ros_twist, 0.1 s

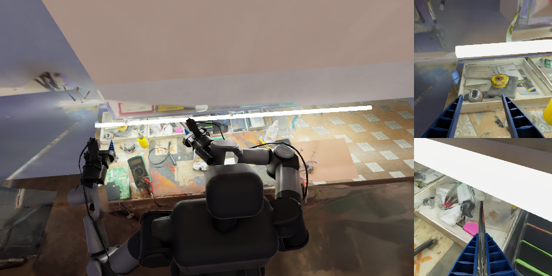R 494 107 68, 75 46 -48, 55 -84 6, 9. L 434 476 130, 96 -1 -27, -3 -100 -5, 52. Camera -122 40 1145, 46 -2 -89, -9 -100 -2

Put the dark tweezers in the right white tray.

right_twist: {linear: {x: 0.016, y: 0.049, z: -0.026}, angular: {x: 0.00, y: 0.00, z: 0.00}}
right_gripper: {position: 0.000}
left_twist: {linear: {x: 0.000, y: 0.000, z: 0.000}, angular: {x: 0.00, y: 0.00, z: 0.00}}
left_gripper: {position: 0.052}
